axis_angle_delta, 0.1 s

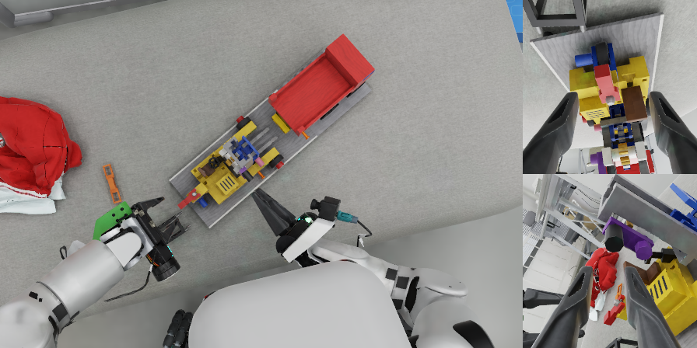R 247 -11 118, 88 47 1, 25 -43 -87, 19. L 257 156 93, 29 -36 -89, 92 35 16, 41. Camera 204 9 1023, 9 -3 -100, -22 -97 1

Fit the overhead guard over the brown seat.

right position: 0.0 0.0 0.0; rotation: -0.99 0.05 0.11 0.1; gripper: 2.0
left position: -2.1 2.3 -2.3; rotation: -1.00 -0.09 0.01 3.2; gripper: 4.1
